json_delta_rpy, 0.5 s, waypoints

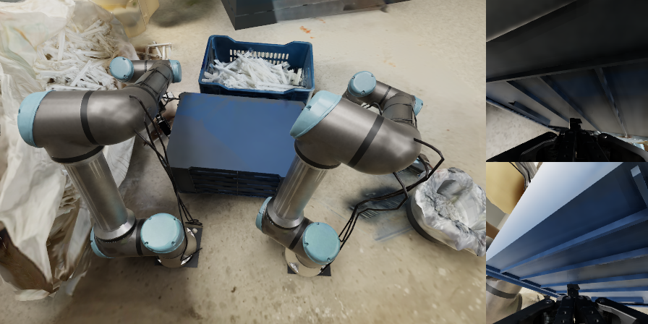R 336 -223 179, -62 57 -54, 72 15 -67, 0. L 363 287 161, -68 -54 -50, -50 -16 85, 0. Camera -191 6 1010, 49 1 -87, 6 -100 2

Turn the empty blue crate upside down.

{"right": {"position": {"x": 0.4, "y": 2.2, "z": -5.7}, "rotation": {"roll": 0.4, "pitch": 0.9, "yaw": 0.0}}, "left": {"position": {"x": 0.6, "y": -2.6, "z": -5.3}, "rotation": {"roll": -0.3, "pitch": 1.9, "yaw": 0.5}}}
